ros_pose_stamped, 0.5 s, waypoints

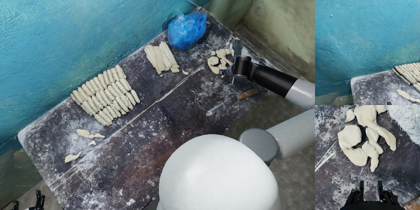R 304 -571 82, 26 -32 -91, -79 -61 -1, 28. L 395 432 249, 93 -25 -28, -26 -97 0, 69. Camera 133 59 1021, 27 -24 -93, -66 -75 0
right_pose: {position: {x: 0.3037, y: -0.5707, z: 0.0817}, orientation: {x: 0.878, y: -0.430, z: 0.190, w: 0.088}}
right_gripper: {position: 0.0279}
left_pose: {position: {x: 0.3954, y: 0.4321, z: 0.2489}, orientation: {x: 0.794, y: -0.104, z: 0.594, w: 0.078}}
left_gripper: {position: 0.0694}

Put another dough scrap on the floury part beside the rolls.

right_pose: {position: {x: 0.2974, y: -0.5801, z: 0.0589}, orientation: {x: 0.871, y: -0.446, z: 0.184, w: 0.093}}
right_gripper: {position: 0.0283}
left_pose: {position: {x: 0.3955, y: 0.4318, z: 0.2489}, orientation: {x: 0.794, y: -0.104, z: 0.594, w: 0.077}}
